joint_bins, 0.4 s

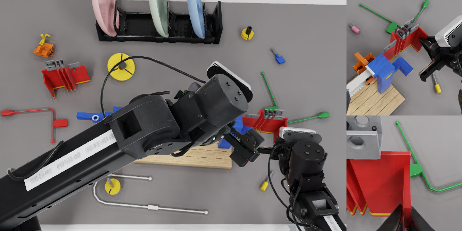R joints 5 45 18 -2 7 6, 290 -305 109, 84 -8 -54, -10 -100 0, 4. L joints -66 107 125 -64 -7 -17, 229 -123 323, 39 -57 -72, -73 -67 13, 85. Camera -5 9 853, 42 -4 -91, 0 -100 4

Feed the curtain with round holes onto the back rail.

147 123 123 126 142 138 0 128 128 128 128 128 128 255
